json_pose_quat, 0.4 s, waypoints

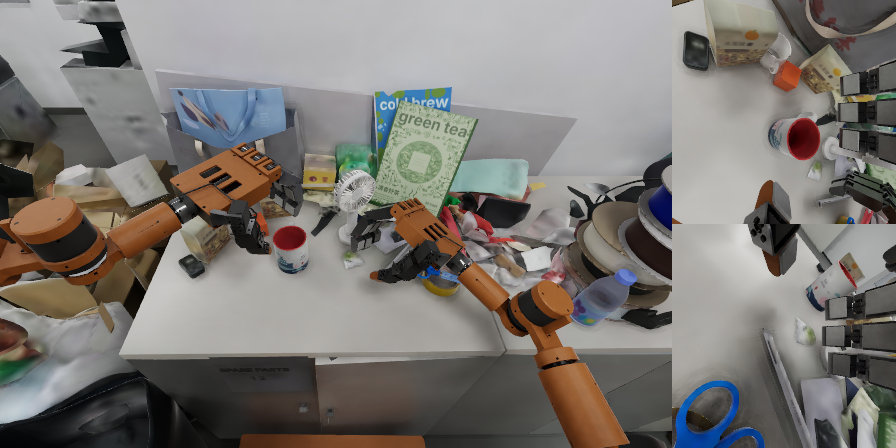R 527 -90 72, -31 50 -81, -94 -2 34, 66, tips -132 -48 136, -169 -123 131, -145 -151 130, -123 -177 113. L 533 146 171, -11 3 -99, 99 11 -10, 92, tips -133 47 138, -184 152 124, -160 181 123, -132 205 111. Base. Head 0 46. Camera 85 1 664, 69 0 -72, 1 -100 1
{"right": {"position": [0.527, -0.090, 0.072], "rotation": [0.061, -0.649, 0.696, 0.302], "gripper": 0.066, "thumb": [-0.132, -0.048, 0.136], "index": [-0.169, -0.123, 0.131], "middle": [-0.145, -0.151, 0.130], "ring": [-0.123, -0.177, 0.113]}, "left": {"position": [0.533, 0.146, 0.171], "rotation": [0.051, -0.666, -0.744, 0.024], "gripper": 0.092, "thumb": [-0.133, 0.047, 0.138], "index": [-0.184, 0.152, 0.124], "middle": [-0.160, 0.181, 0.123], "ring": [-0.132, 0.205, 0.111]}, "base": [0.000, 0.000, 0.000], "head": [0.000, 0.803]}

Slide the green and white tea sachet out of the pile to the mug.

{"right": {"position": [0.522, -0.082, 0.069], "middle": [-0.144, -0.150, 0.130], "ring": [-0.123, -0.178, 0.112]}, "left": {"rotation": [0.050, -0.666, -0.744, 0.025], "index": [-0.185, 0.152, 0.124], "ring": [-0.132, 0.206, 0.111]}, "head": [0.000, 0.802]}
